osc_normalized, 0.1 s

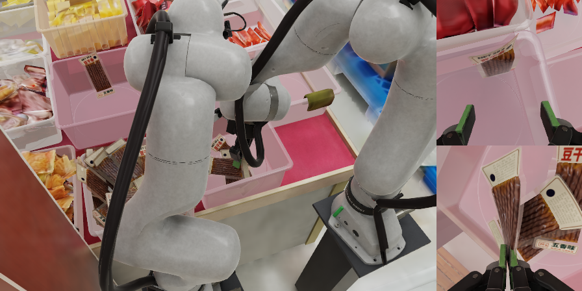R 289 -23 95, -23 29 -93, 52 -77 -37, 7. L 671 -104 242, 28 -25 -93, -31 -94 16, 83. Camera -283 304 1113, 53 -24 -82, -41 -91 0

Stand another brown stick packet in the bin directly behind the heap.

[0.036, -0.016, 0.070, 0.072, 0.003, 0.050, 1.00, -0.030, 0.016, 0.031, -0.017, 0.006, -0.078, -0.84]
